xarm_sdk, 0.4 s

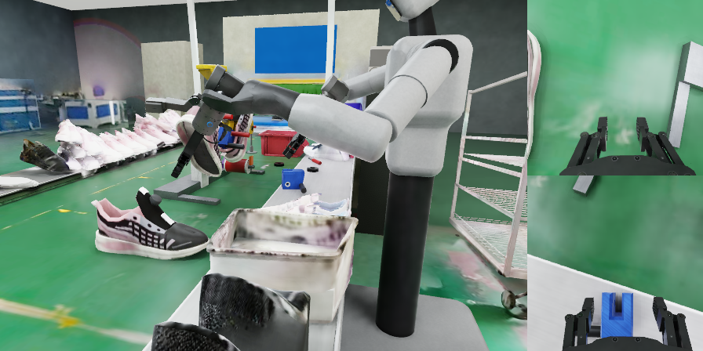R 382 38 114, 54 26 -80, 34 -94 -8, 63. L 594 376 121, 58 -14 -80, 17 -94 30, 31. Camera 146 1144 328, 27 -93 -25, -96 -28 1
right.set_servo_cartesian([381.7, 38.4, 114.1, -174.6, -36.6, 16.5])
right.set_gripper_position(737)
left.set_servo_cartesian([593.9, 376.3, 120.8, 159.7, -31.5, 21.4])
left.set_gripper_position(368)

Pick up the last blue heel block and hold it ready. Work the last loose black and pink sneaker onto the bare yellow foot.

right.set_servo_cartesian([349.9, 35.9, 82.5, -179.6, -39.6, 18.2])
right.set_gripper_position(754)
left.set_servo_cartesian([634.7, 462.5, 128.1, 176.4, -29.6, 10.0])
left.set_gripper_position(371)
